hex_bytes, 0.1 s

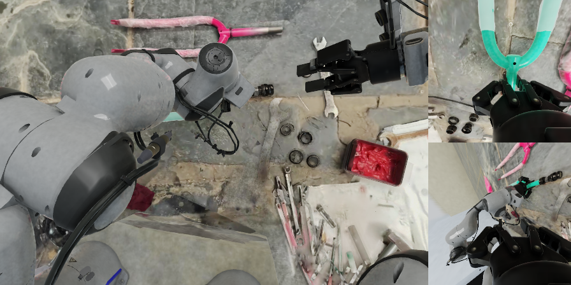R 124 653 171, -90 43 -8, 42 84 -35, 56. L -57 976 212, 0 100 0, -9 0 100, 29. Camera 993, -9 99 7, 100 9 0

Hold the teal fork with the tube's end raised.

8008008008008008005ED8008007EF8047F3800FFF
